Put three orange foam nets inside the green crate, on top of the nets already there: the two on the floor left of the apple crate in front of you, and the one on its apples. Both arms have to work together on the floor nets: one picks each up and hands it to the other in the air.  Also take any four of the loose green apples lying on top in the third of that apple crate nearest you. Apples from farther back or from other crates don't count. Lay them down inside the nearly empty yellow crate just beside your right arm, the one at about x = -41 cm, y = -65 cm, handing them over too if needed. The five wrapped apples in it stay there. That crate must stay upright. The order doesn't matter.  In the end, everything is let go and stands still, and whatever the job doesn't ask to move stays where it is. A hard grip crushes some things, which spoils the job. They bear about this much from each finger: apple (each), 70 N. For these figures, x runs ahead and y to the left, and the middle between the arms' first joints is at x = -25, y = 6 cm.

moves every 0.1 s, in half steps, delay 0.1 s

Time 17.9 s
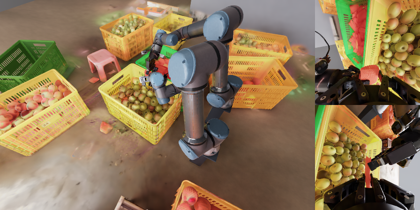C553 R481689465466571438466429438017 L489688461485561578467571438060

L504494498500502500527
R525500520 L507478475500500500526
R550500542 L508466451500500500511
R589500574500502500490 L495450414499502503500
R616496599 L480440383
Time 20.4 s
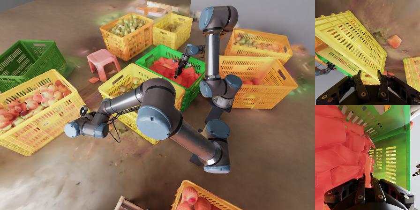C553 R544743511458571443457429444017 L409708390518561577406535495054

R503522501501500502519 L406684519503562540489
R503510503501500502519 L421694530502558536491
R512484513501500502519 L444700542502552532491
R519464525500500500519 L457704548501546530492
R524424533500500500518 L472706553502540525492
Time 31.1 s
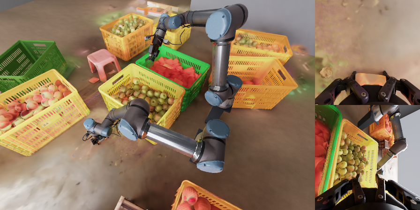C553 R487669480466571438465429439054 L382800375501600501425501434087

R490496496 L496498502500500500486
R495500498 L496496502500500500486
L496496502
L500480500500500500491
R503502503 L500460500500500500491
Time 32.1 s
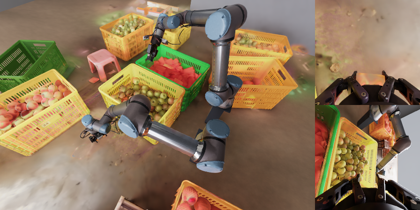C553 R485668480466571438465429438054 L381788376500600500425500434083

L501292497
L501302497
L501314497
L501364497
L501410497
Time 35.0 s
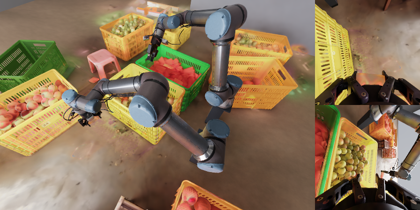C553 R485668480466571438465429439054 L392719378508599510429512430082

L646342594531484475490
L658370612532484474490
L668392626532484474490
L673422639531484475490
L676442646531484475490
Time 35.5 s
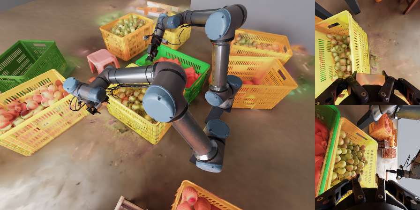C553 R485668480466571438465429439054 L417696395520594528439534428082

L677462652530484477490
L678474656530484477490
L679482658528486478490
L681486657526486479490
L681486657526486479490
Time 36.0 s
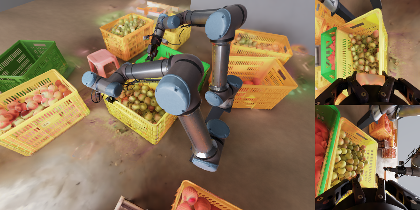C553 R485668480466571438465429439054 L440691416527586543449550430082

L681488657524488479490
L681488657523488482490
L681488657521490483490
L674488651519490484490
L670488647518492486490
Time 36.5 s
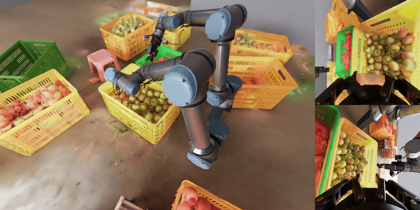C553 R485668480466571438465429439054 L467690440531577555459563434082

L649490627514492488490
L632490610511494491490
L594492576508496493490
L561494549505498496490
L535496527
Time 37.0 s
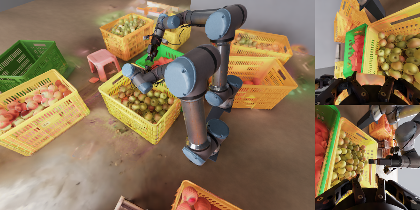C553 R485668480466571438465429439054 L487688458534571561466570437082

L518498512
L509498507
L505500502
L504500500
hold
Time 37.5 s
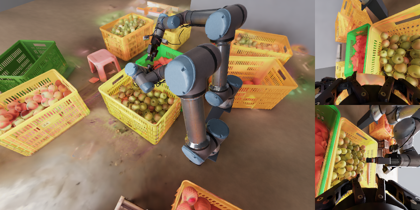C553 R485668480466571438465429439054 L490688461534571562466571438082

hold
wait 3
R491518482
R481536464
R473552449
R467562440
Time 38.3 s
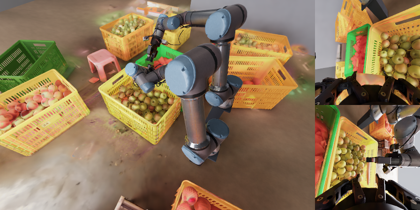C553 R484670478466571438465429438054 L491688461534571562466571438082

R466568438498500501495
R467568440498500501495
R471564445498500501492
R473560449500500500492
R480544461499500498460
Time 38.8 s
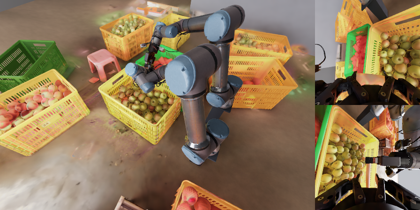C553 R479679470465571438466429438050 L491688461534571562466571438082

R487532473499500498460
R493520483499500498460
R496512491497500499460
R498508494498500501462
R498506496498500501478
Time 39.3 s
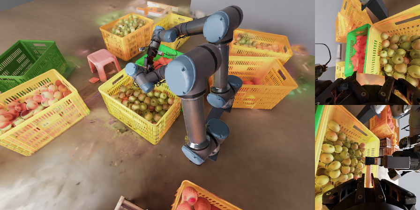C553 R477683466466571438466429438018 L491688461534571562466571438082

R500504496500500500486
R501504497500500500486
R501502497500498500486
hold
hold
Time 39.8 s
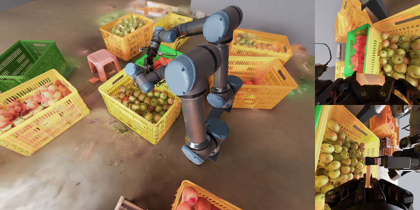C553 R477683466465570438466429438014 L491688460534571562466571438082

hold
hold
hold
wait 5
L501496502502500499514
L501496502502500499505
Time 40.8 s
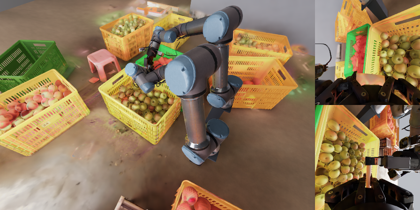C553 R477683466465570438466429438014 L491688460534571562467571438082

L496488495502500499505
L493480488500500500505
L483462470500500500505
R501500502499500498487 L476448452
R514504533499502498487 L468432422
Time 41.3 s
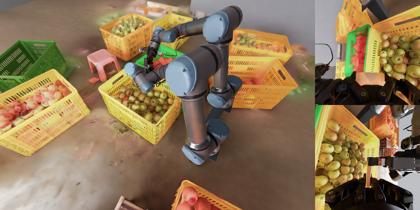C553 R477684465466570438466429438013 L489686458534571562467571438087

R525506566500502500487 L463420399499500503500
R540508613500504500490 L462422369493500509500
R555510650500506500490 L463426347487498516500
R565514681500508500490 L469436329480496521500
R573516699500508500490 L475446316474496526500
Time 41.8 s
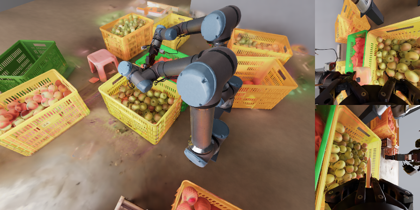C553 R481685477465570438465429439013 L484675443532573561465568436087

R577524709500510500490 L476452309471494529500
R578534712500510500490 L477454306468494533500
R577554710500510500490 L478456304465494536500
R575572705500512500490 L478458304464494539500
R566604689500512500490 L477458302462494539500
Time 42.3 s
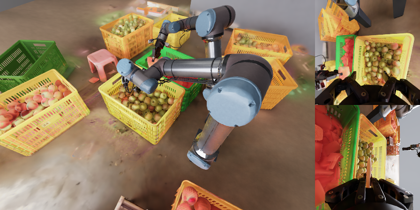C553 R492689507463570439462429441013 L480668415517585549457552426087

R558630675500512500490 L477458302460494540500
R546654645501512502490 L477456302462494539500
R534670620503510501490 L477456302462494539500
R524662585503508501490 L477456302463494537500
R515652559502506499490 L478456304465494536500
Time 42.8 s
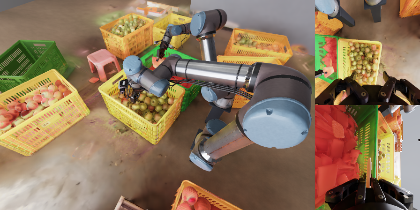C553 R500709531459570442459429443013 L476661386497595532451526417087

R509634537 L479458312469494530500
R505622522 L481460322474494526500
R503606514 L485466346478496520500
R501592508 L489470366483496516500
R502566504 L492480406489498511500
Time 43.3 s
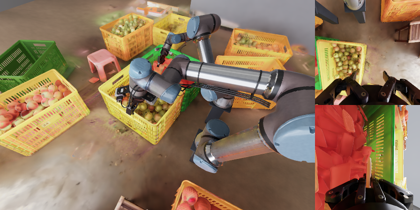C553 R501729537458571443457429444013 L473655359481597517452506413087

R501544502 L497488439492498507500
R503524501500500500523 L499494466
R503510503500500500523 L501498482
R503504503500500500523 L501500491
R503502503500500500523 L502502495
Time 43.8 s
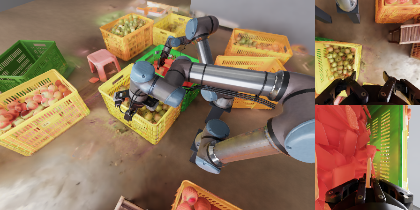C553 R502736537458571443457429443014 L472652350477597513452500412087

R501500502500502500521
R501500502500502500505
hold
hold
hold
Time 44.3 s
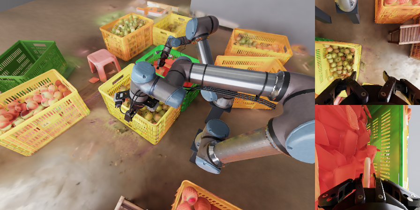C553 R502736538458571443457429444036 L472653349477597512452500412087

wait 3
R508478514
R517458526
R524416533503498501505
R529382538504498500505
R516350508513494495510
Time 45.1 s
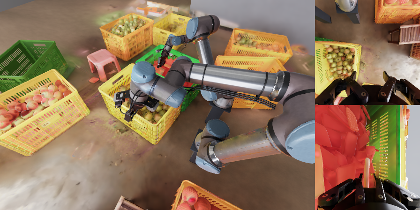C553 R503731540458571443457429444036 L472653349477597512452500412087

R502328480520492492510
R488332429529488486512
R476346384534486484509
R473380345538484482511
R471410317542484481508
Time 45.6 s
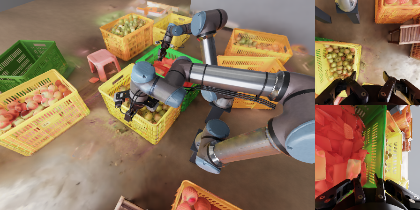C553 R503706532465580451456440433048 L472653349477597512452500412087

R472444300542484481510
R473470291544484480508
R475488286544482480510
R476498283544482480508
R476502283546482479510
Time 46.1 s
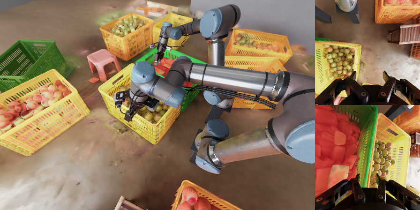C553 R499699502478592468458461418058 L472653349477597512452500412087

R476504283546482479508
R476510283547482478510
R476516283547482478508
R477542291551480477511
R478566299553480476509
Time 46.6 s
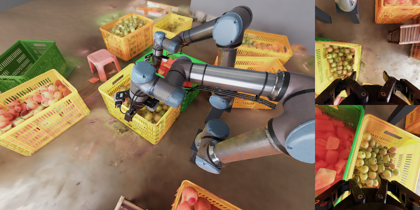C553 R495700472490599487462484409067 L472653349477597512452500412087

R484606329554480478512
R487642356551480477510
R493666399544482482512
R497680434538484482509
R501668465530488488509
